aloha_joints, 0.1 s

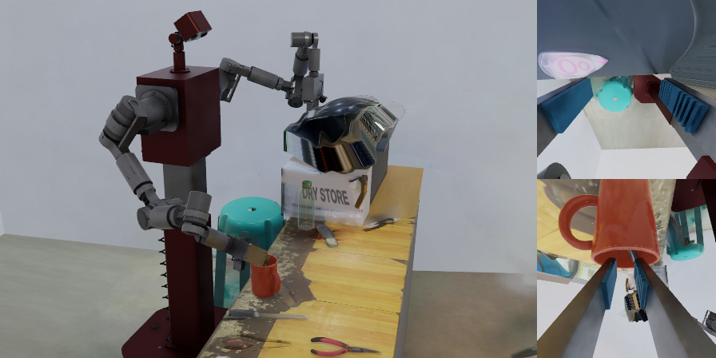R joints 143 -66 105 53 60 -107 -77, 447 -417 116, 28 77 -57, -94 34 1, 20. L joints -155 -62 121 -109 -79 137 -64, 360 388 312, 0 -3 -100, 0 -100 3, 74. Camera 947 -1740 862, -32 88 -34, 94 34 0
[-2.714, -1.079, 2.120, -1.898, -1.387, 2.397, -1.121, 1.00, 2.499, -1.150, 1.832, 0.923, 1.046, -1.872, -1.350, 0.27]

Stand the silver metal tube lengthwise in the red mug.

[-2.714, -1.079, 2.120, -1.898, -1.387, 2.397, -1.121, 1.00, 2.530, -1.141, 1.833, 0.978, 1.069, -1.922, -1.285, 0.26]
